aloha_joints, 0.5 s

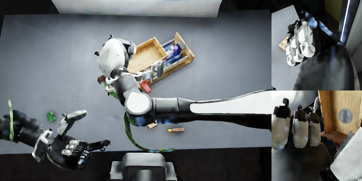R joints -9 -93 51 -81 -62 -20, 442 41 222, 21 0 -98, -81 -56 -17, 77, tips 35 124 71, 37 21 81, 25 72 4, 39 72 -9, 55 69 -26. L joints 76 -46 58 -106 77 4, 234 139 216, 64 -77 -2, -67 -54 -51, 89, tips 21 -129 73, 28 -15 77, 17 -69 6, 32 -69 -7, 46 -70 -20. Camera 155 8 867, 29 2 -96, 0 -100 -2
[1.323, -0.807, 1.005, -1.843, 1.340, 0.071, 0.91, 0.021, -0.129, 0.073, 0.028, -0.015, 0.077, 0.017, -0.069, 0.006, 0.032, -0.069, -0.007, 0.046, -0.070, -0.020, -0.160, -1.616, 0.883, -1.410, -1.080, -0.354, 0.77, 0.035, 0.124, 0.071, 0.037, 0.021, 0.081, 0.025, 0.072, 0.004, 0.039, 0.072, -0.009, 0.055, 0.069, -0.026]

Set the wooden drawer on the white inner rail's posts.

[1.323, -0.807, 1.005, -1.843, 1.340, 0.071, 0.97, 0.021, -0.128, 0.073, 0.028, -0.015, 0.077, 0.017, -0.069, 0.006, 0.032, -0.069, -0.007, 0.046, -0.070, -0.020, -0.295, -1.770, 1.133, -1.471, -1.111, -0.456, 0.34, 0.035, 0.124, 0.071, 0.037, 0.021, 0.081, 0.025, 0.072, 0.004, 0.039, 0.072, -0.009, 0.054, 0.069, -0.026]
